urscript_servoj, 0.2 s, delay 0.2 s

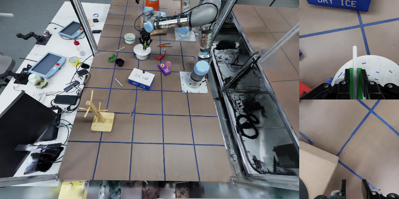R joints 63 -75 82 -99 -89 -66, 600 -528 261, 0 0 -100, 63 -78 0, 27. L joints -118 -110 -95 -73 114 -108, 490 91 156, 7 41 -91, 98 -18 0, 20. Camera 467 1124 1014, -4 -47 -88, -100 -2 5
servoj([1.0959, -1.3111, 1.4325, -1.7260, -1.5570, -1.1582]) # right
rq_move(177) # right
servoj([-2.0614, -1.9154, -1.6524, -1.2816, 1.9853, -1.8889]) # left
rq_move(197) # left

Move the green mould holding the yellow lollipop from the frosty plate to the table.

servoj([1.0969, -1.3093, 1.4317, -1.7268, -1.5562, -1.1585]) # right
rq_move(179) # right
servoj([-2.1008, -2.0301, -1.4935, -1.2207, 1.9338, -1.5884]) # left
rq_move(255) # left
